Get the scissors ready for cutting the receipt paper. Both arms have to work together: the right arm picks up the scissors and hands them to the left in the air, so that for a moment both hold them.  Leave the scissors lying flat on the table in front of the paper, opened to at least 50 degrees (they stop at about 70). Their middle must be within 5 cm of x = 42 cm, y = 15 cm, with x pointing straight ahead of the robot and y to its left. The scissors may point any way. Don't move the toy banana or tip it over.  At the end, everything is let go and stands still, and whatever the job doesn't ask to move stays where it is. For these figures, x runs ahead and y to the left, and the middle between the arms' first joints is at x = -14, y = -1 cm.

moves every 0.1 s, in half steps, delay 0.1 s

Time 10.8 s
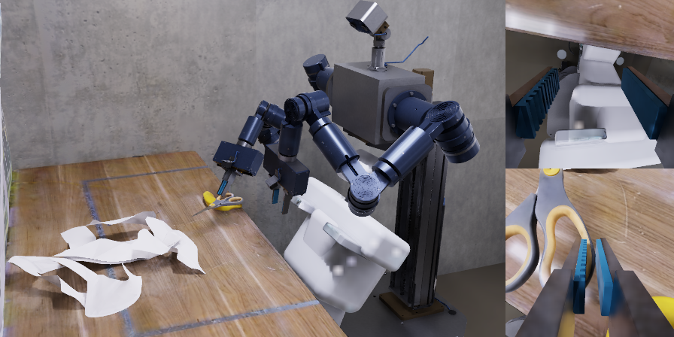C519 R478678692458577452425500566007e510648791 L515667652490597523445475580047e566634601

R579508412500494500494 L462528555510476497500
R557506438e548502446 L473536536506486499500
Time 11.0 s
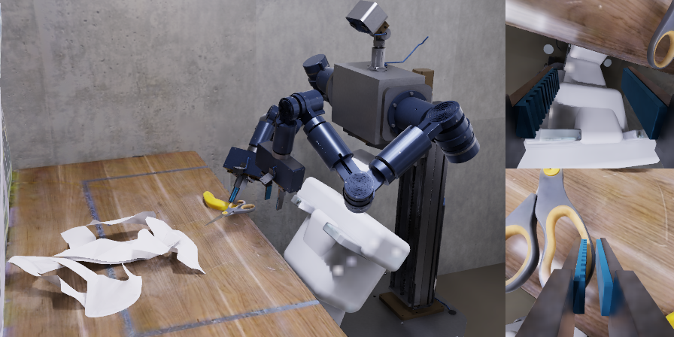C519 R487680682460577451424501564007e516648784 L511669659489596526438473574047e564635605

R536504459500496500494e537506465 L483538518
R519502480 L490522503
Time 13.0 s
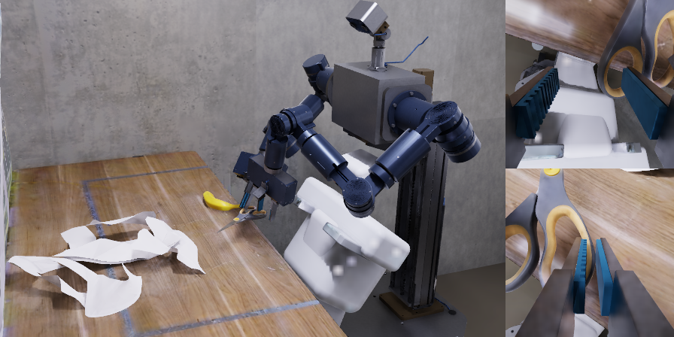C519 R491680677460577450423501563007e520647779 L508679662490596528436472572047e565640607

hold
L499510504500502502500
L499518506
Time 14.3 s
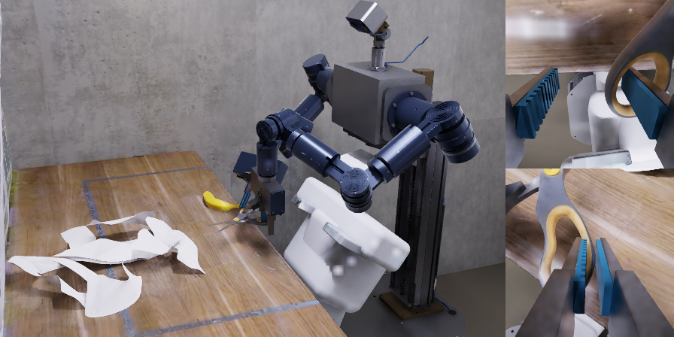C519 R491680677460577450423501563007e520647779 L508685647502599510475491596047e562632606

L481496461485528504500e494500513
L485498478490516503500
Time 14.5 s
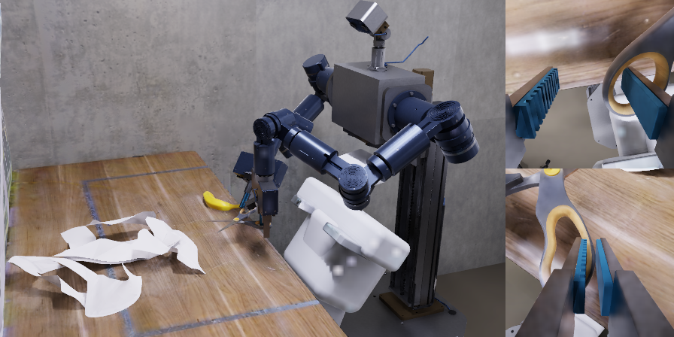C519 R491680677460577450423501563007e520647779 L506684642501600504486496599047e561631607

L492498489495508503500
hold
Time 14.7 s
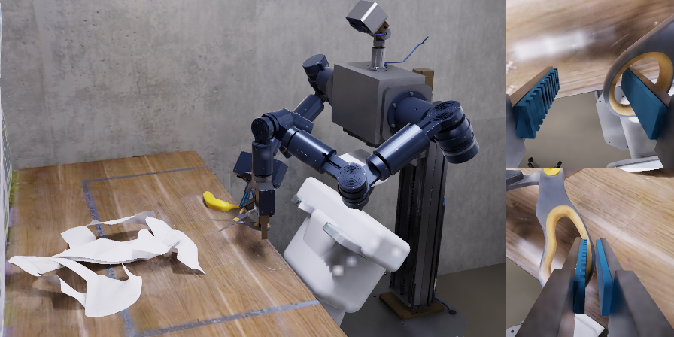C519 R491680677460577450423501563007e520647779 L505684640501600502490498600047e561631608

hold
hold
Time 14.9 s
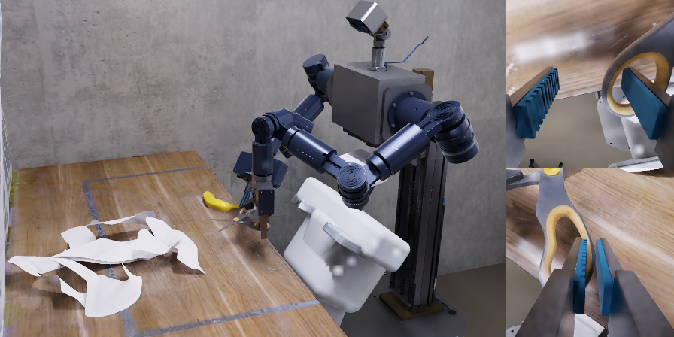C519 R491680677460577450423501563007e520647779 L505684640500600502490498600047e561631608

hold
L500484500
L500470500
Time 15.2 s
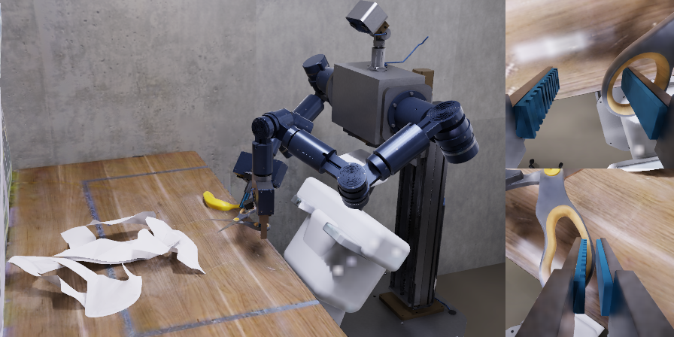C519 R491680677460577450423501563007e520647779 L505683640500600502490498600047e561630608

L493468509500496500500
L488468516500490500500e485490532
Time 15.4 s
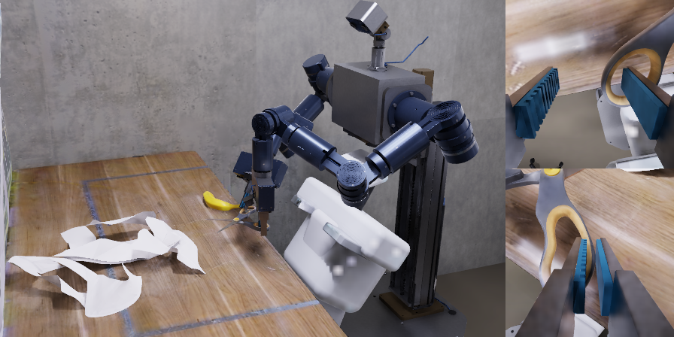C519 R491680677460577450423501563007e520647779 L504680641500600502489498599047e560628609

L469478546500450498500e474492569
L453492576500410498500
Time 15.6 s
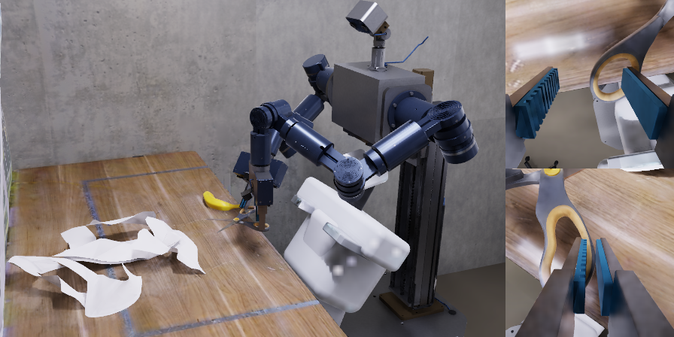C519 R491680677460577450423501563007e520647779 L501677645501600502470499595047e557627616

L447498585500406498500
L446502583500406498500
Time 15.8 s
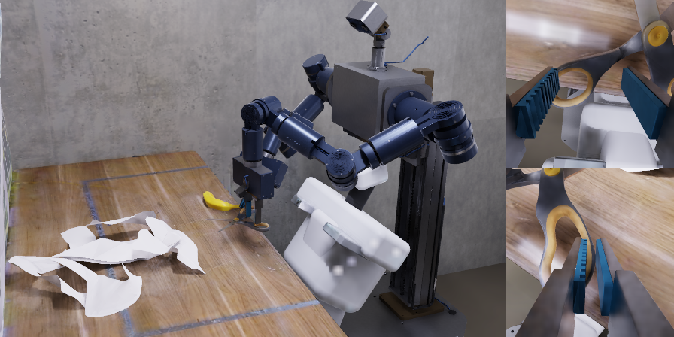C519 R491680677460577450423501563007e520647779 L495677654501600502436499577047e554623626

L463514557500434500500
L481524532500462500500
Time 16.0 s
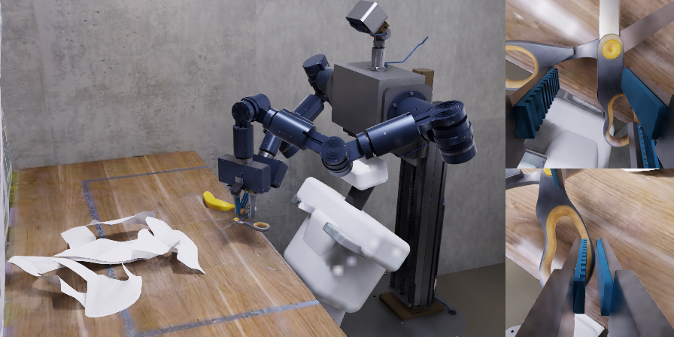C519 R491680677460577450423501563007e520647779 L491678661500600502418499557047e552620634

L492524511500480500500
L500520502
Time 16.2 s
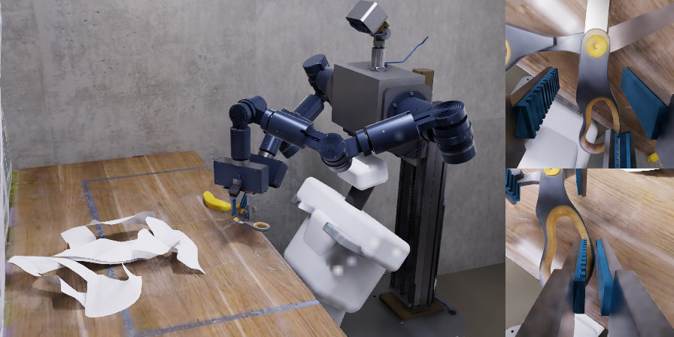C519 R491680677460577450423501563007e520647779 L490681662500600502413499549047e552620636

L502512500
hold
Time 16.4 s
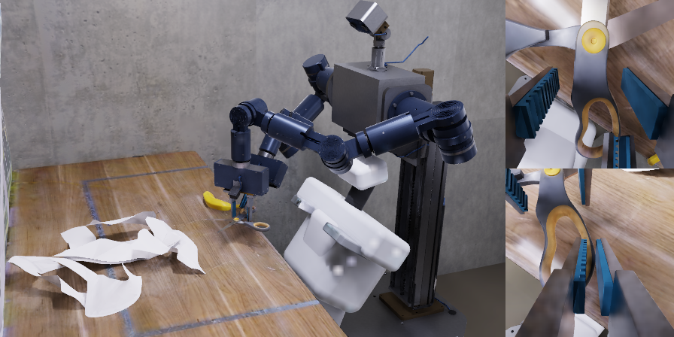C519 R491680677460577450423501563007e520647779 L490682662500600502413499549047e552621636

hold
hold
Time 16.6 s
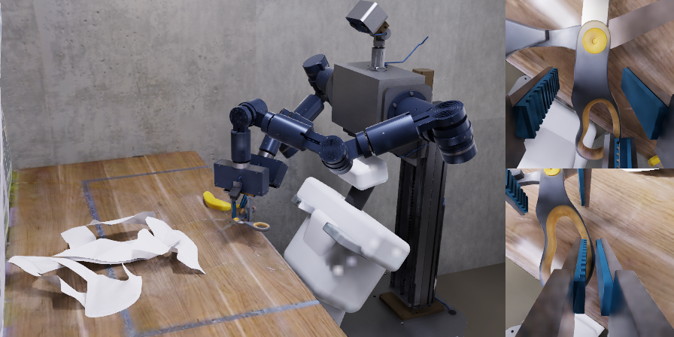C519 R491680677460577450423501563007e520647779 L490682662500600502413499549047e552621636

L500500500500500500460
L500500500500500500460
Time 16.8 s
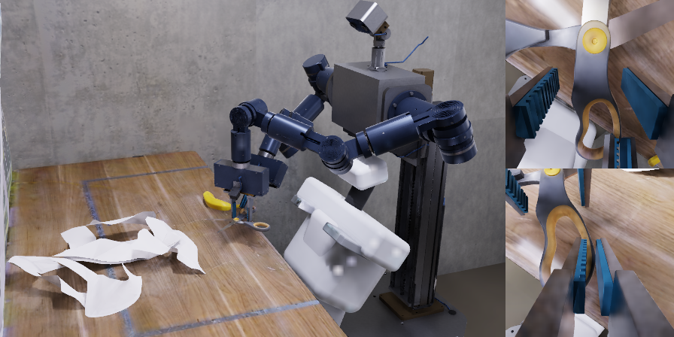C519 R491680677460577450422500563007e520647779 L490682662500600503413499549029e552621636

L500500500500500500472
L500500500500500500473
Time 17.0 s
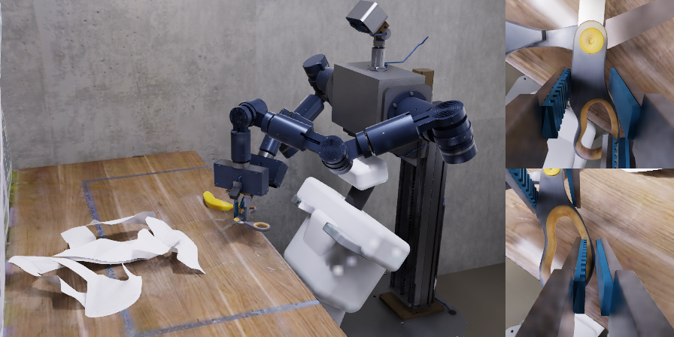C519 R491680677460577450422500563007e520647779 L490682662500600503413499549029e552621636

L500500498500500500473
hold
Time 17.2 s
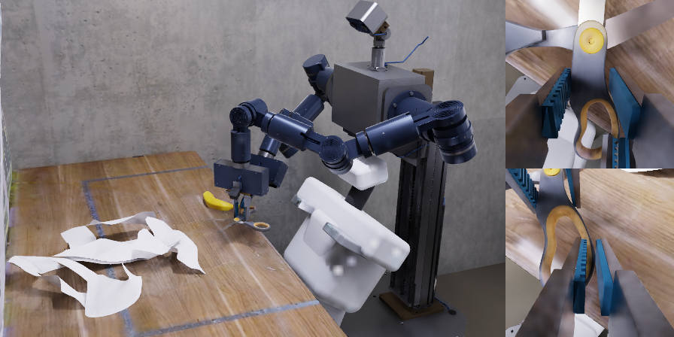C519 R491680677460577450422500563007e520647779 L490682662500600503413499549028e552621636

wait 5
R500500500500500500516
R500502500500500500516
hold
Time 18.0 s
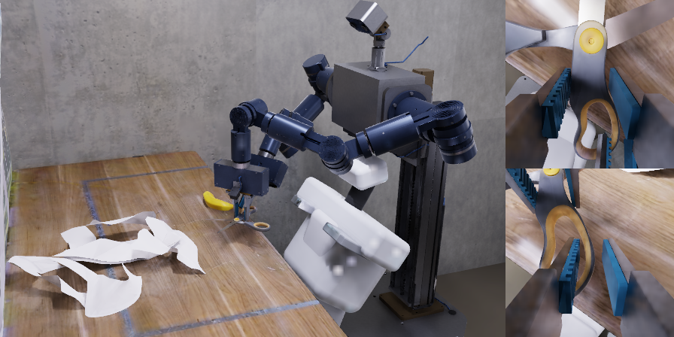C519 R491680677460577450422500563023e520647779 L490682662500600503413499549029e552621636

hold
hold
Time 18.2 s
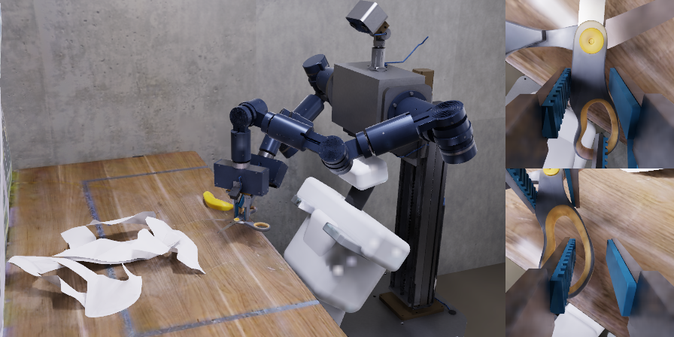C519 R491680677460577450422500563023e520647779 L490682662500600503413499549028e552621636

hold
R501486504
R505472507
R508466531 L498512498
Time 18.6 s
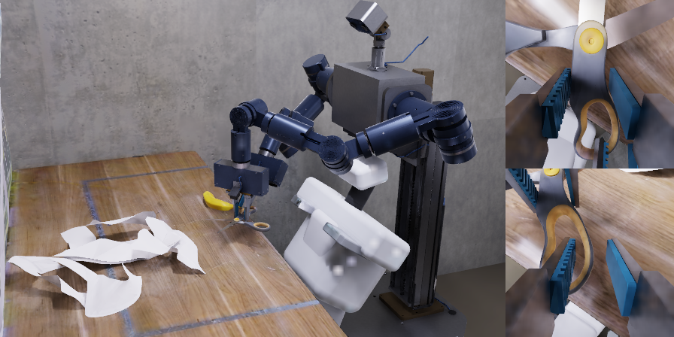C519 R491677678460577451423500563023e519647779 L490682662500600503413499549028e552621636

R508464558 L497526495498502500490
R503474575 L492540483496510501490
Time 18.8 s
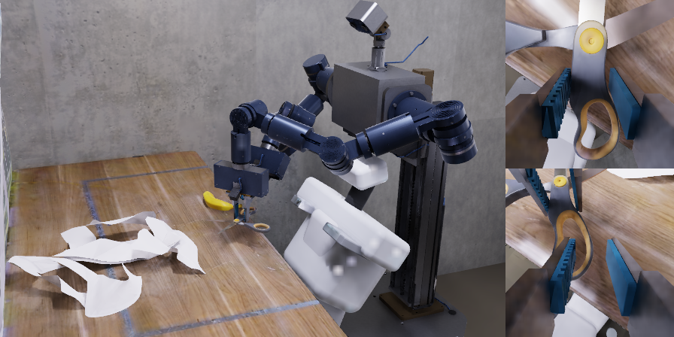C519 R493672683460577450422500563023e518648782 L490685661500600502413499550028e552622636

R504480583 L488550470495516503490
R502482585e498540542 L492550475497512504490
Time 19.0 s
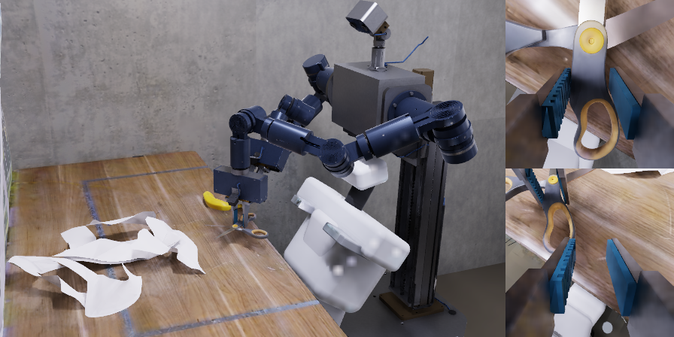C519 R494670692460577450422500563023e516651786 L488690659499600500417499556028e553625635

R502484583e505538537 L496546485498506502490
R504490559 L499530494
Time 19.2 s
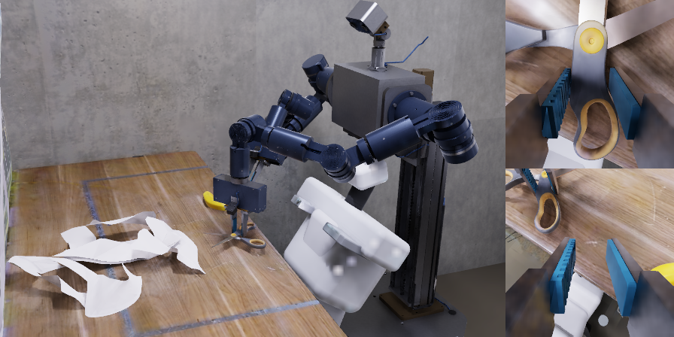C519 R494668701460577450422501563023e516654790 L488695657498600499418499558028e553627634

R501494538 L500516500
R499496518 L500508500
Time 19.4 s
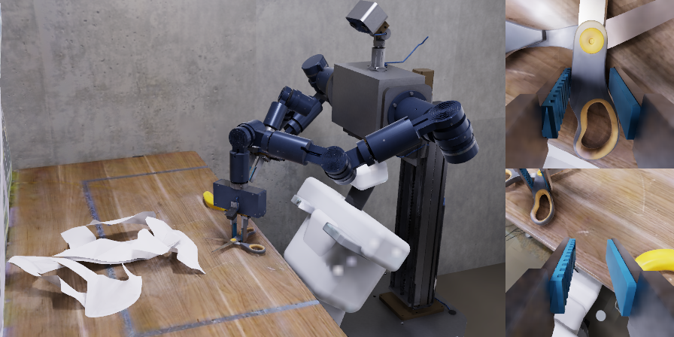C519 R494667706460577450422501563023e516656792 L488697657498600499418499557028e554628634

R499500504
hold
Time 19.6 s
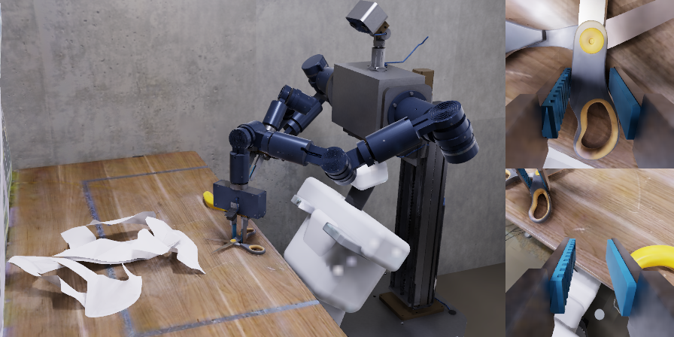C519 R494667706460577450422501563023e515656793 L488697657498600499418499557028e554628634

hold
L500500500500500500528
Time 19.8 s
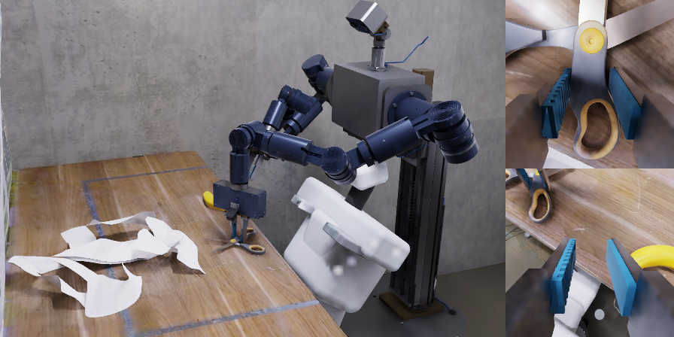C519 R494667706460577450422501563023e515656793 L488697657498600499418499557028e554628634

L500500500500500500528
L500500500500500500518
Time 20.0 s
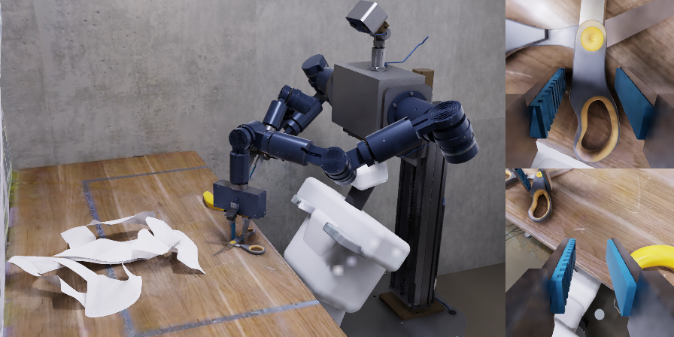C519 R494667706460577450422501563023e515656793 L488697657498600499418499557056e554628634

hold
hold
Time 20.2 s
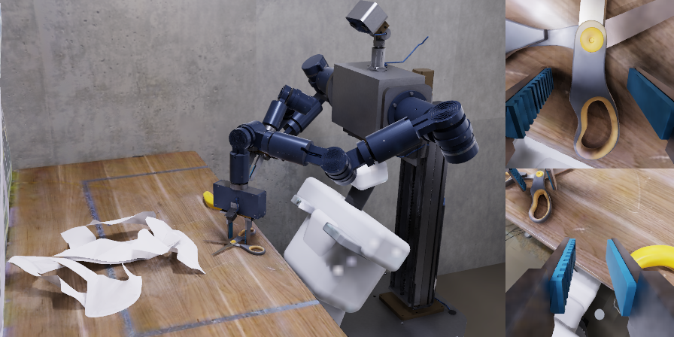C519 R494667706460577450422501563023e515656793 L488697657498600499418499557056e554628634

hold
L500486500
L500470500
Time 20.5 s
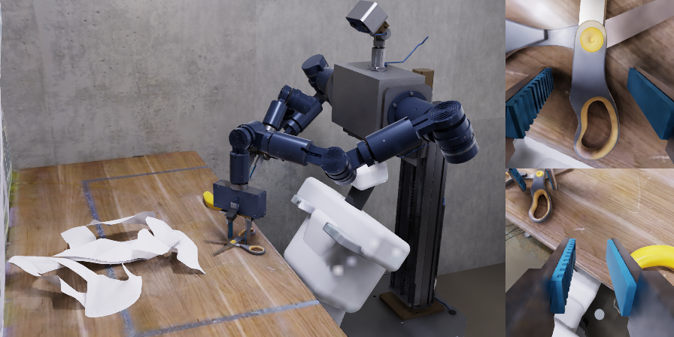C519 R494667706460577450422501563023e515656793 L488697656499600499418500557056e554628634

L512450488
L522432473
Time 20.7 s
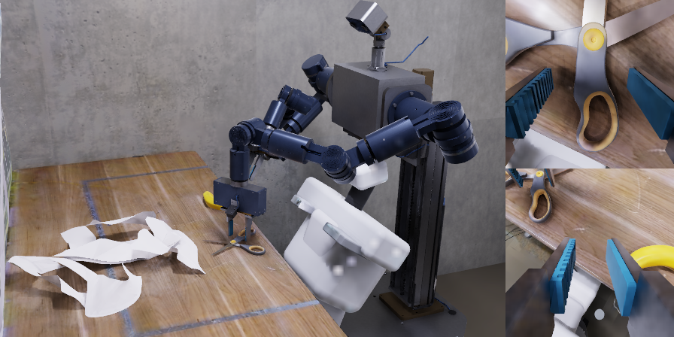C519 R494667706460577450422501563023e515656793 L489691656498600499419499558056e554627632

L542436447
L558442432
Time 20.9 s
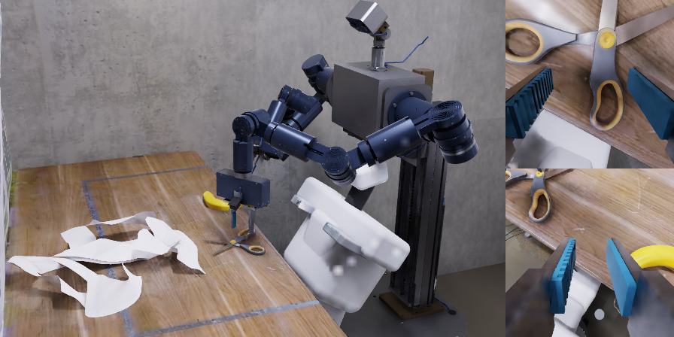C519 R494667706460577450422501563023e515656793 L493683651497600499419498558056e555628626

L561450430
L553454437
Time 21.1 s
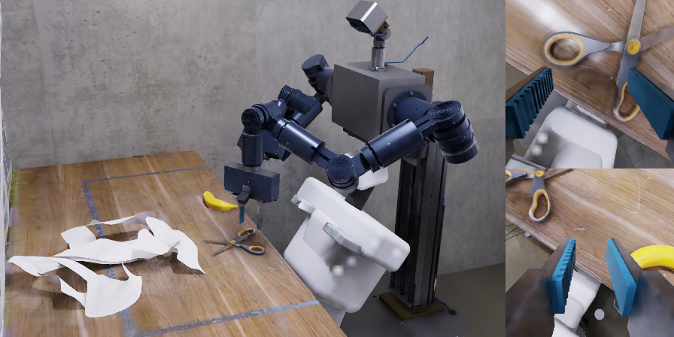C519 R494667706460577450422501563023e515656793 L500677643498600499419499558056e557630619

L537468455
L524480473
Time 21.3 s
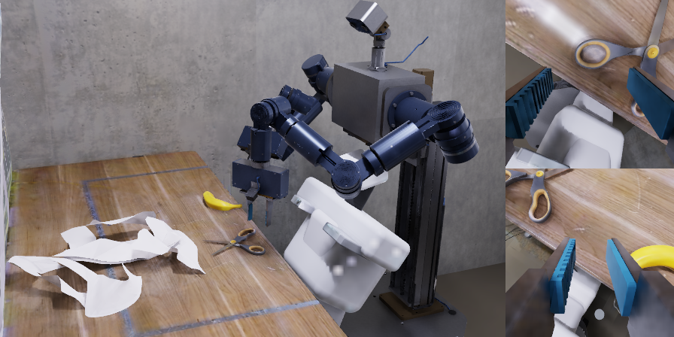C519 R494667706460577450422501563023e515656793 L504674637498600499418499558056e559631614

L512490488
L503498496
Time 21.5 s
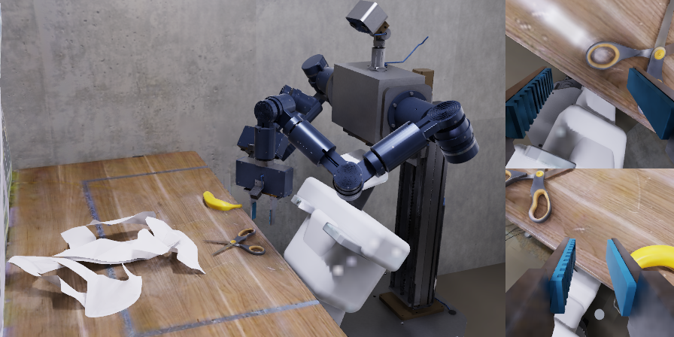C519 R494667706460577450422501563023e515656793 L505672636498600499419499558056e559631613

hold
hold
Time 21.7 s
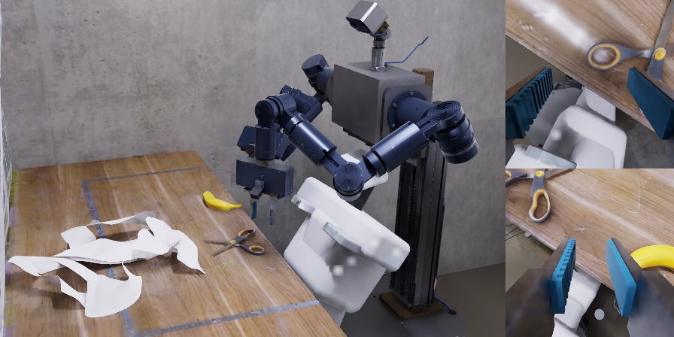C519 R494667706460577450422501563023e515656793 L505672636498600499418499558056e559631613

hold
hold
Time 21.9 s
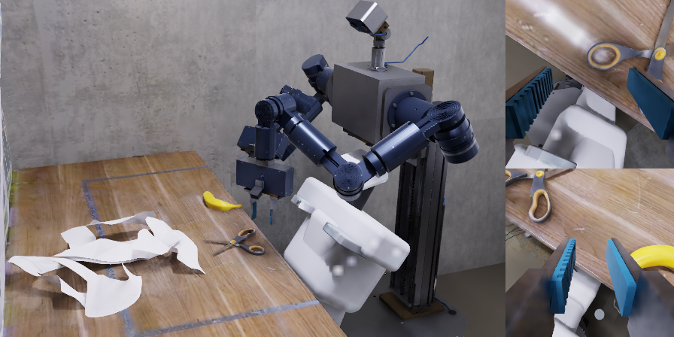C519 R494667706460577450422501563023e515656793 L505672636498600499418499558056e559631613

hold
hold
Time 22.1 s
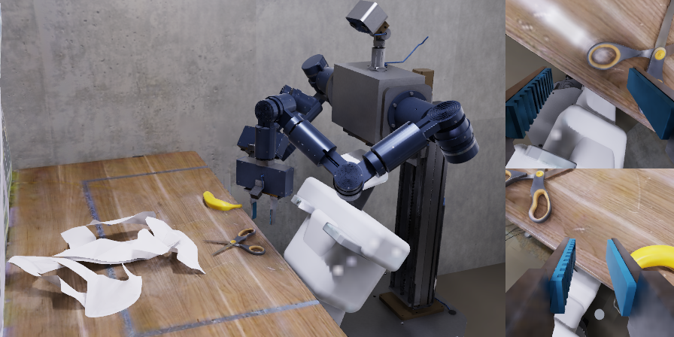C519 R494667706460577450422501563023e515656793 L505672636498600499418499558056e559631613

hold
hold
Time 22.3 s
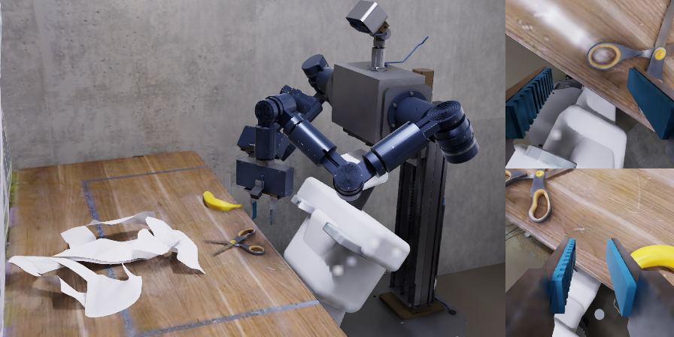C519 R494667706460577450422501563023e515656793 L505672636498600499418499558056e559631613

hold
hold
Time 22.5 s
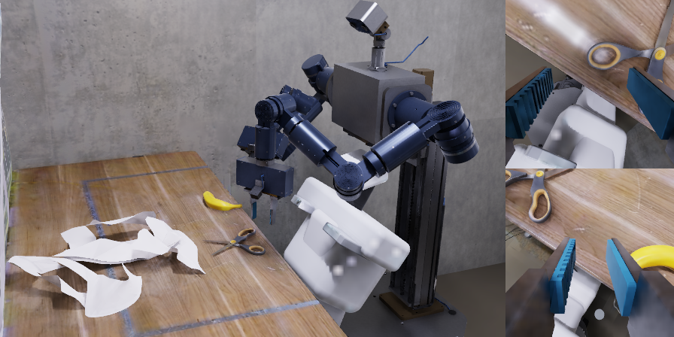C519 R494667706460577450422501563023e515656793 L505672636498600499418499558056e559631613

hold
hold
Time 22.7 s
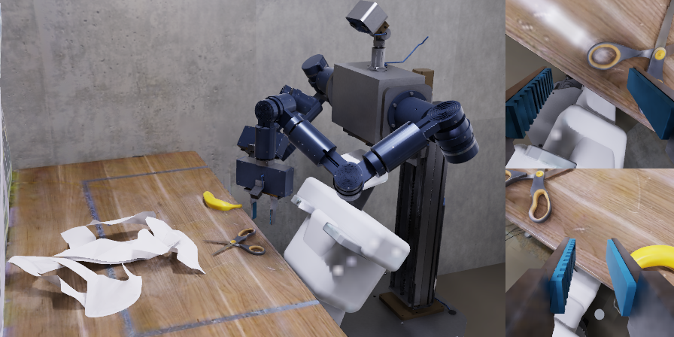C519 R494667706460577450422501563023e515656793 L505672636498600499418499558056e559631613

done
